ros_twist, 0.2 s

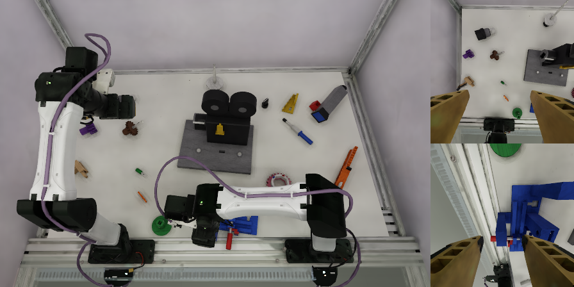R 48 34 103, 2 3 -100, 98 -18 1, 57. L 316 297 315, 41 0 -91, 1 -100 0, 93. Camera -159 -4 966, 49 2 -87, 0 -100 -2

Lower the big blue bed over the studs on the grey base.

right_twist: {linear: {x: 0.001, y: -0.004, z: -0.003}, angular: {x: -0.01, y: 0.00, z: -0.01}}
right_gripper: {position: 0.057}
left_twist: {linear: {x: 0.000, y: 0.000, z: 0.000}, angular: {x: 0.00, y: 0.00, z: 0.00}}
left_gripper: {position: 0.093}
